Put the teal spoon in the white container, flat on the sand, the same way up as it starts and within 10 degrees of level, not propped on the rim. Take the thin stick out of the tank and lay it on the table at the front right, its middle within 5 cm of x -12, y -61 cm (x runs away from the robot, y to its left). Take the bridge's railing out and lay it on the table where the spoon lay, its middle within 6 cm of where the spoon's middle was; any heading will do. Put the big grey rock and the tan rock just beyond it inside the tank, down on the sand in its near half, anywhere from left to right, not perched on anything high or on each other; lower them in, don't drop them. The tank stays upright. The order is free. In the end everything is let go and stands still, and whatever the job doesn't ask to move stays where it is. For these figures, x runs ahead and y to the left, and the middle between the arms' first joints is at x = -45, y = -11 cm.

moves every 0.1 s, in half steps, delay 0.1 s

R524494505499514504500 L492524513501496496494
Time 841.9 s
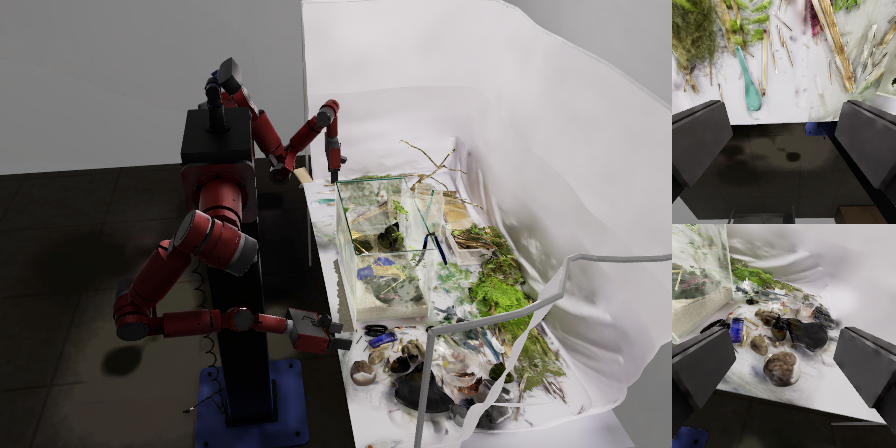C535 R501793538592537515525476406078e371762520 L492791752502600499512499401078e445770749

R549486513499528508500 L486548528503490494494
R575466528499540510500e609596574 L472576545503486492487
R590458535498552514500e662604613 L466594556504482488488
R588438548498546514500 L462592553505482491487
R577428557500536516500 L465582546505486495491
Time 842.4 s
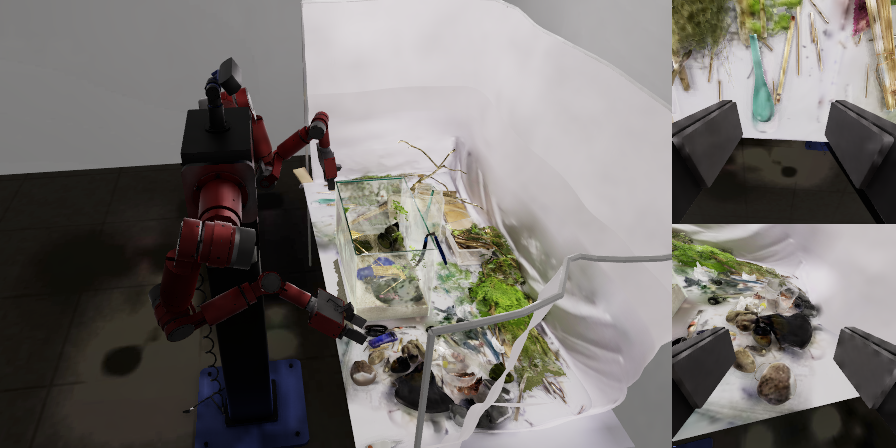C535 R515789542585549481494472404078e396778536 L488807762512599502524499403059e430779752

R559424559505498525492e721528535 L475558533503490496494e446522482
R544418561508460533492e775514409 L481536522500494498500e469514476
R534400547502450531490 L491518505
R526392546502450531492 L496506501
R525404556504454529490e684396501
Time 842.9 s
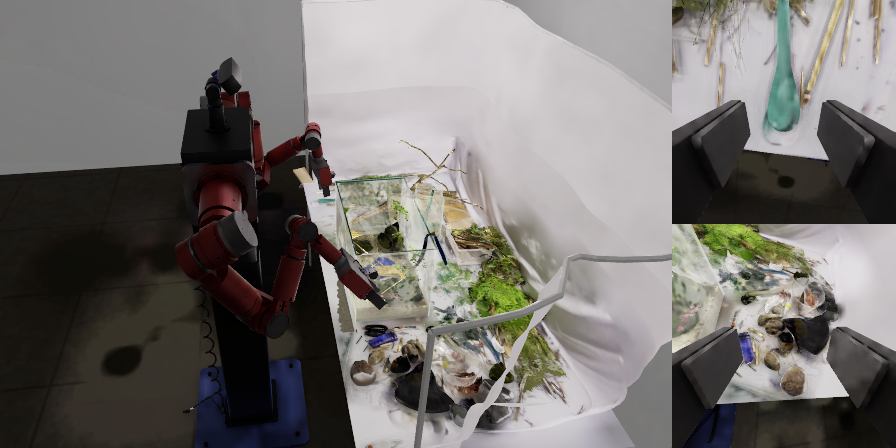C535 R525772557565576496521477405066e454779542 L484818769515599505530500405051e418783750

R518418563506454533492
R519432581501468522493 Le505502480
R522442602497482510495 Le505504476
R520470618494492501495e532442543 L501500496
R523488624495498495500e520454533
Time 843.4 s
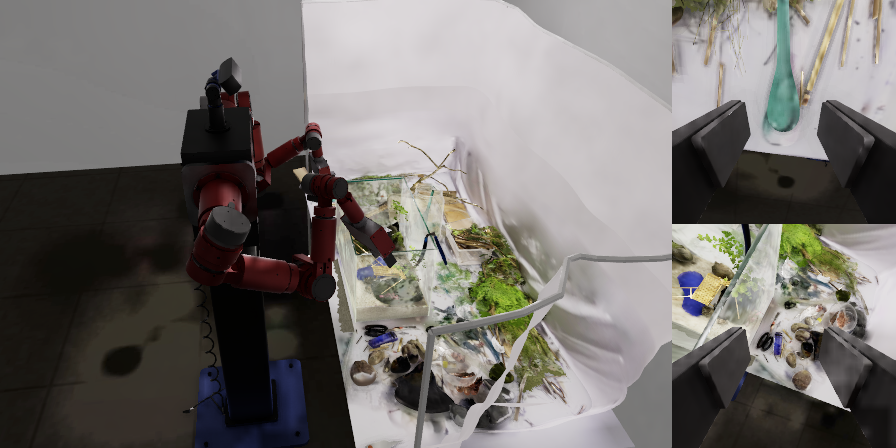C535 R529755580547588513552485416053e483756552 L484818768515599504530500405051e419784748

R526500621491500495500
R525502625490500497500
R520502604492500497500 Le508502475
R516500587494500497500 Le508502473
R508500558496500497495 L501500496
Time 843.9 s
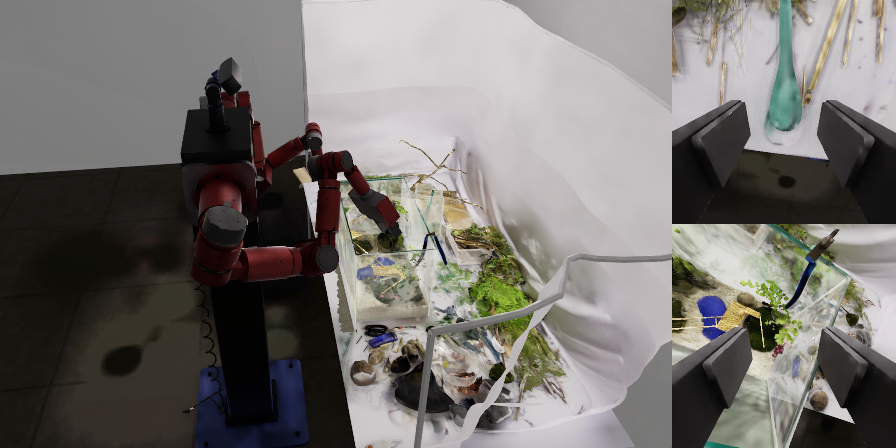C535 R536755610550586507551477417051e485746564 L484818769515599505530500405051e420784746

R503498535498500498495
R502500516
R501500504e506492497
Re507494495
hold
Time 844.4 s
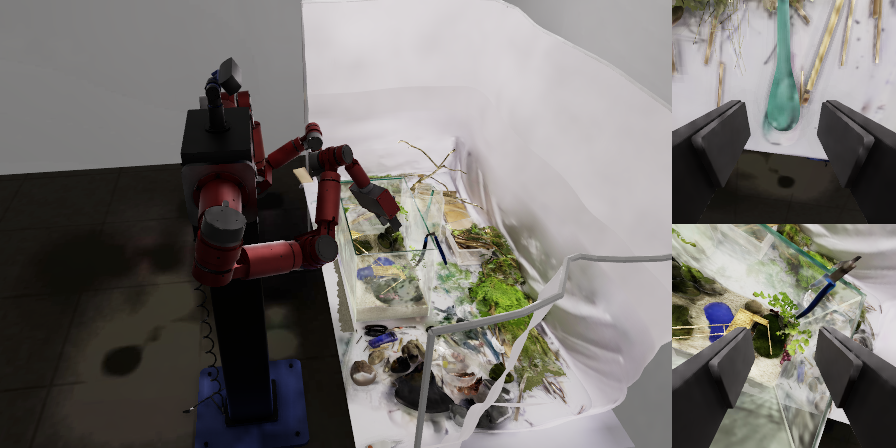C535 R537756617551586506551476417047e485742568 L483818768515599505530500405051e420784745

hold
hold
hold
hold
R499522508503500496500 L502526500503498496500
R498546518503500494500 L504550501503498492500
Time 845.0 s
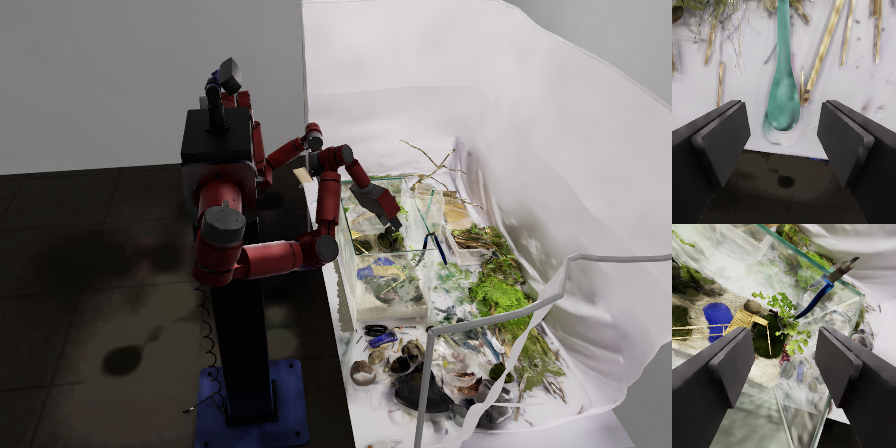C535 R537756617551586506550476417047e484743567 L484819769516599505530500405051e419784744

R497578520505500493495 L496552497
R499598522510500489495 L494544499
R503614508500498512492 L496524499500498500495e495502481
R506620497491494533492 L498506500500498500495e505502480
R516596488491494537492 L500500498500500500492
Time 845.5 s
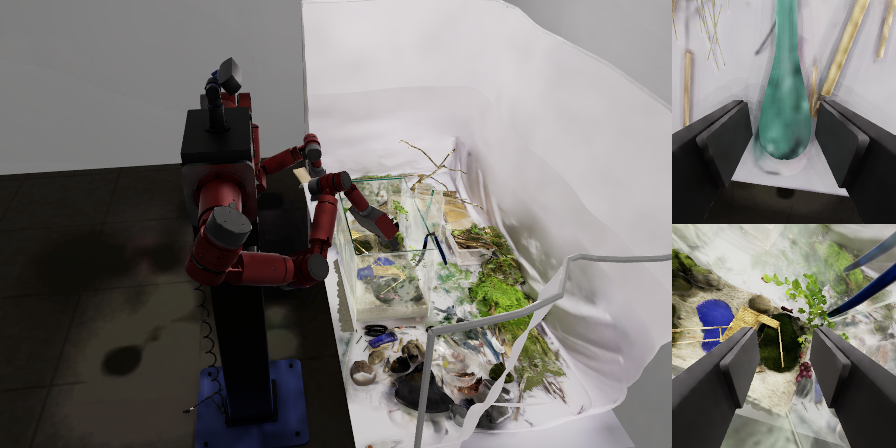C535 R538779622549586510553479417039e479754564 L484829769518598506532500405047e414786741

R517578482489496537494 L500500500500500500492
R514552486492498525500 L500500500500500500492
R509532491496498516500 L500500500500500500492
R505514497497498508500 L500500500500500500492e508500485
Re511488491 L500500500500500500495e509500481
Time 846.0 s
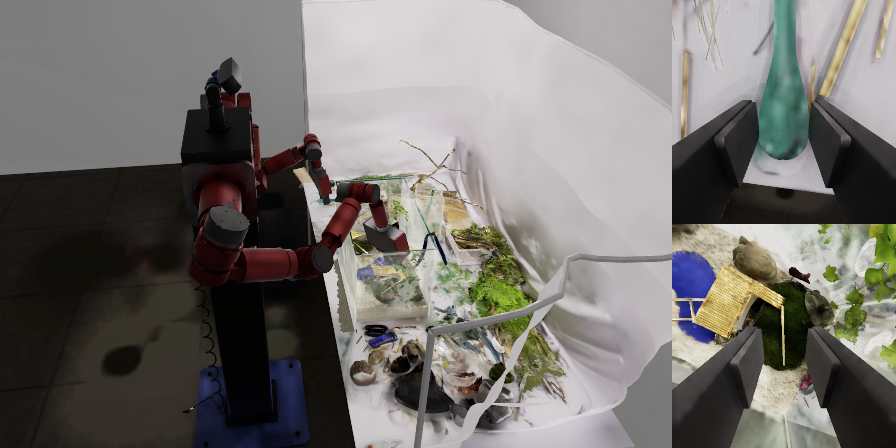C535 R541795619527596505560488421033e481749566 L484829769518598506532500405036e414786740

Re512492487 L503476496498500500495
R505500495 L502450500500500500506
L506442503
L506442503
L506466503e528492488
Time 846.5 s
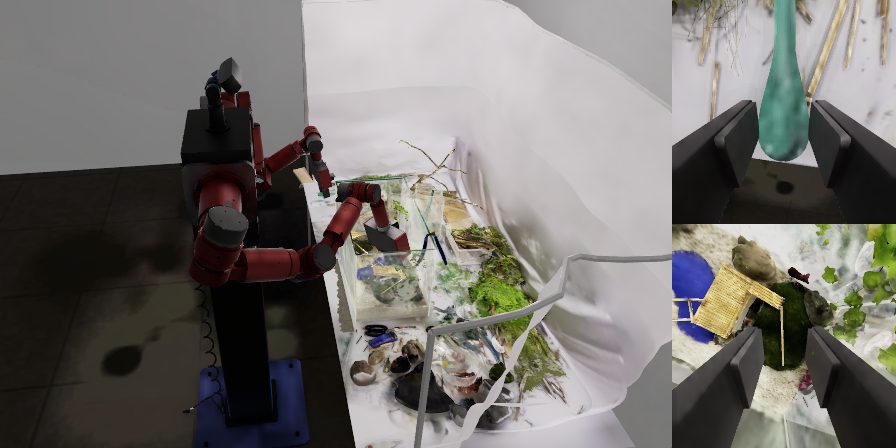C535 R541795619527596505560488421033e483747565 L484819768518598506532500405036e419785739

L504490501e514496484
hold
hold
hold
R504524501500500500495 L524490489500504500500
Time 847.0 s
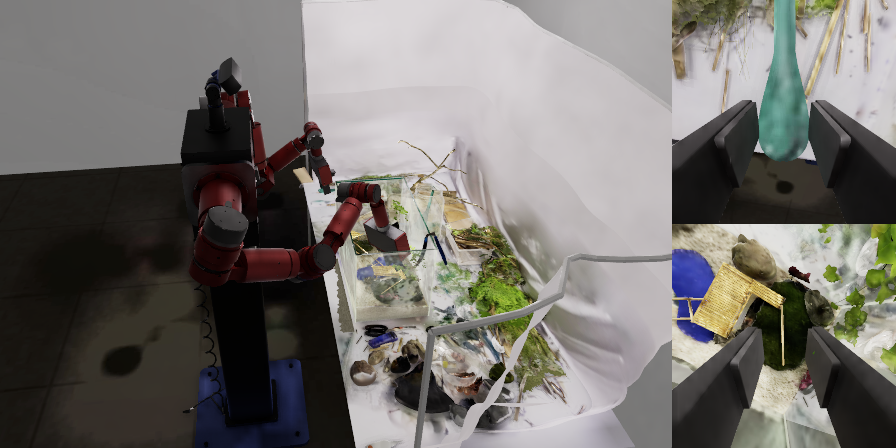C535 R541796619526596505560488421033e483747565 L485816769518598506532500405036e422784738

R508548501500500500495 L547480478500508498500
R508560501500500500492 L576468464499512496500
R508562501500500500492 L595462455499514496500
R506554501500500502492 L610460452501516496500
R506544501498500502492 L613464453501516496500e582452489
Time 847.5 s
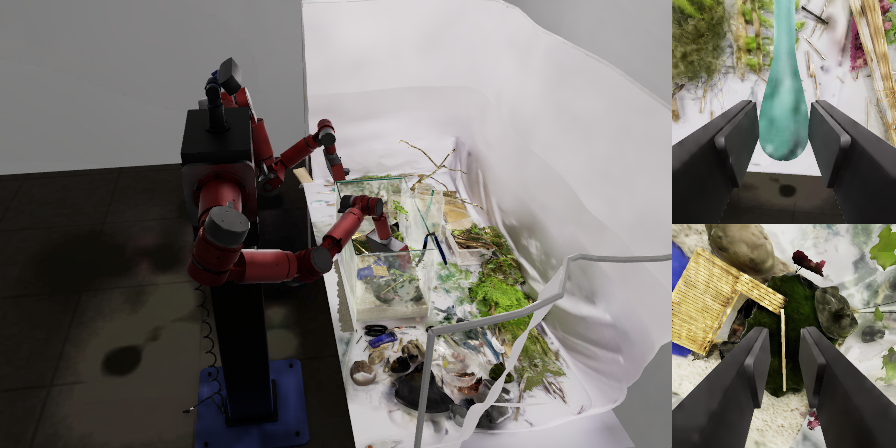C535 R544807619527596506560488421023e481750565 L499811762520598504524499403036e433779738

R506528501498500500494 L619468456499518494500e578448493
R502516500e506494497 L621474456499520492500
R500508500500500500494e509492493 L622480462503520490500
R505500495500500500495 L622486466503520490500
R502500500500500500495 L605492474501518492500
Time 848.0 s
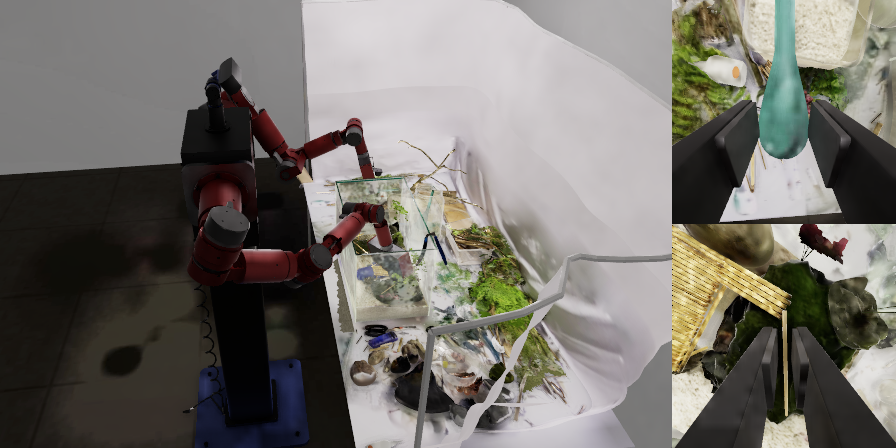C535 R545814619526596505560488421010e481749566 L534804749528596500505499400036e454764738

R500502500500500500495 L592496480501514492500
R498500500 L560498488503510496500
L537496493502506498500
R496480501 L519496497
R490460503 L504496499
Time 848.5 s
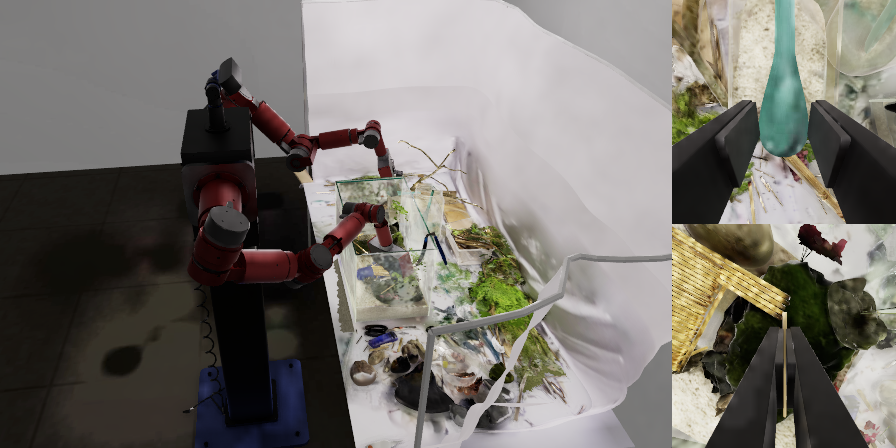C535 R545814619526596505560488421001e481749566 L552804745532595498495500400036e464752740

R489440505
R487428506e520478489
R489434507e519476493
R495444503
R497470504
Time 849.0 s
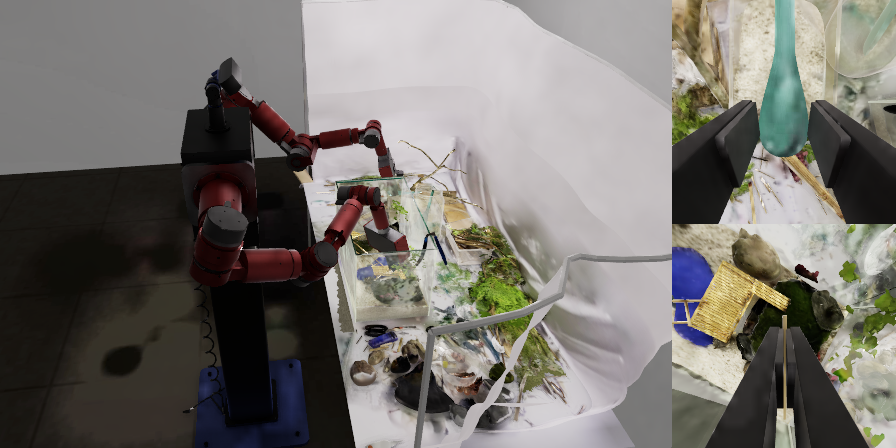C535 R541798620526596505560488421001e485745564 L552803745532595499495500400036e464751739

R500492502
hold
hold
R495472505502502486500 L508518499500502500500
R488446511504504474500 L518534500
R482418512507504461500 L520540503500502500500
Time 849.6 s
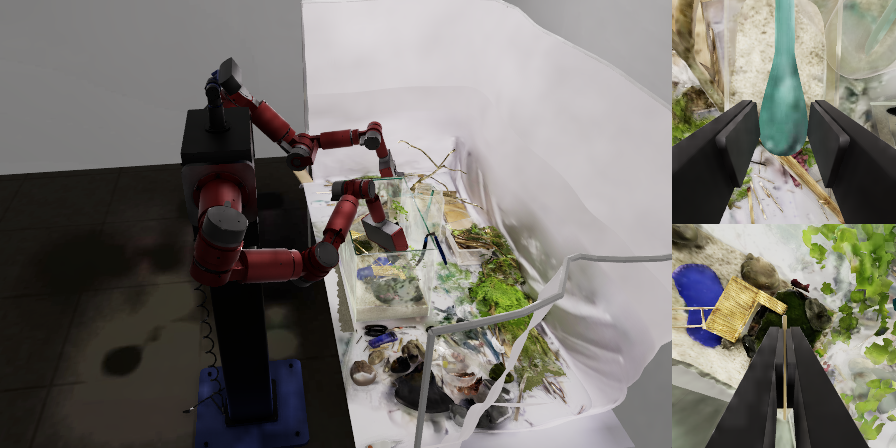C535 R540791622534594506557484420001e485746563 L554806745533595498494500400034e464751740

R478396513509506451500 L520540503500504500506
R472390500515506468500e481526505 L514532504
R500500500500500500500 L500500500500500500506
R500500500500500500500 L500500500
R493468489501502492500 L504508501500500500506
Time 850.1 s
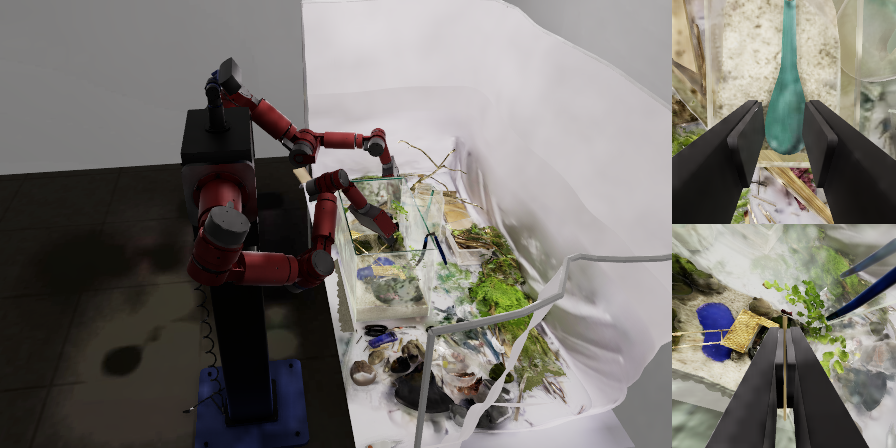C535 R537774623555583508549476416001e482751562 L557813745533594497492500400028e467747740

R498484500
L500500500500500500506
hold
L500500500500500500506
hold
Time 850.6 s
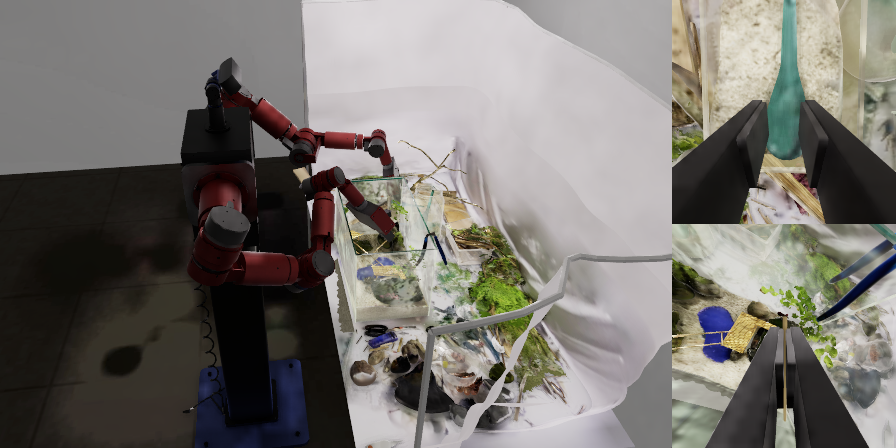C535 R537771622557581509548475416001e482751562 L557813745533595497492500400023e467746740

L500500500500500500506
hold
L500500500500500500506
hold
L500500500500500500506
